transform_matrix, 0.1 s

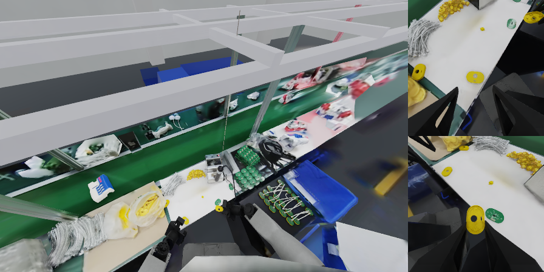R 347 -57 55, 18 72 -67, 95 -29 -5, 34. L 260 201 65, 59 -29 -76, -49 -87 -5, 68. Base. Camera 157 60 1028, 65 0 -76, -1 -100 0
right matrix: 0.234 0.955 0.185 0.347 0.633 -0.294 0.716 -0.057 0.738 -0.050 -0.673 0.055; gripper: 0.034
left matrix: 0.643 -0.494 0.586 0.260 -0.401 -0.868 -0.292 0.201 0.653 -0.047 -0.756 0.065; gripper: 0.068
base: 0.000 0.000 0.000

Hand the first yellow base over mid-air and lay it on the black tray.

right matrix: 0.325 0.903 0.282 0.341 0.594 -0.427 0.682 -0.090 0.736 -0.054 -0.675 0.049; gripper: 0.031
left matrix: 0.670 -0.455 0.586 0.255 -0.371 -0.889 -0.266 0.198 0.642 -0.039 -0.765 0.058
